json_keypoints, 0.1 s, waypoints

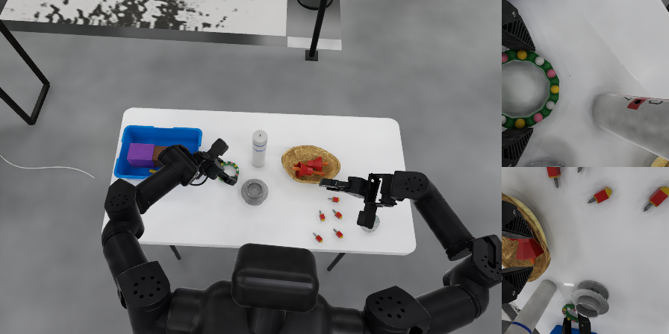R 489 -206 153, 34 58 -74, -3 79 61, 36. L 573 165 14, 33 -36 -87, -73 -68 1, 92. Camera -26 35 1298, 44 3 -90, 9 -100 1
{"right": {"points": [449.1, -275.3, 242.2, 490.3, -228.0, 136.1, 488.4, -183.3, 170.2]}, "left": {"points": [533.8, 208.3, 118.4, 532.6, 126.6, 14.3, 614.1, 203.1, 13.3]}}

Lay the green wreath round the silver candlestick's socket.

{"right": {"points": [448.9, -274.9, 242.6, 490.3, -227.8, 136.5, 488.2, -182.9, 170.7]}, "left": {"points": [521.5, 187.0, 181.5, 525.9, 109.1, 78.0, 596.9, 176.4, 76.7]}}
